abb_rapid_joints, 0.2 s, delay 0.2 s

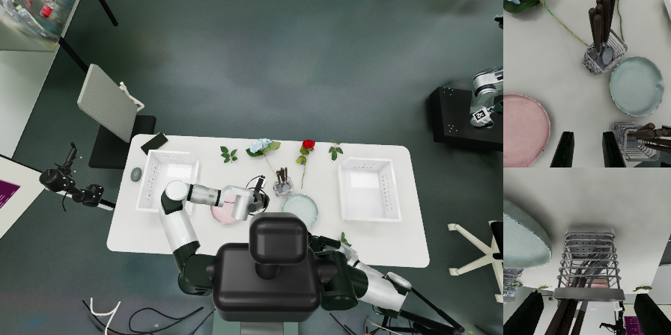R joints 11 -62 35 -120 -53 18 52, 141 -181 110, 30 57 -76, -89 46 0, 85. L joints -95 52 -88 -122 50 57 2, 322 3 257, 30 -33 -90, -38 -90 21, 26. Camera 49 44 1434, 35 0 -94, 1 -100 0
T_ROB_R: MoveAbsJ [11.4,-62.3,34.6,-119.8,-52.8,18.0,51.9], vmax, fine, tool0;
T_ROB_R: g_MoveTo 85.3;
T_ROB_L: MoveAbsJ [-95.1,51.9,-88.4,-122.3,49.9,57.3,2.2], vmax, fine, tool0;
T_ROB_L: g_MoveTo 25.6;

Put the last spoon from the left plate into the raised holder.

T_ROB_R: MoveAbsJ [22.6,-77.5,29.0,-127.7,-63.3,8.8,46.8], vmax, fine, tool0;
T_ROB_R: g_MoveTo 85.8;
T_ROB_L: g_MoveTo 26.1;
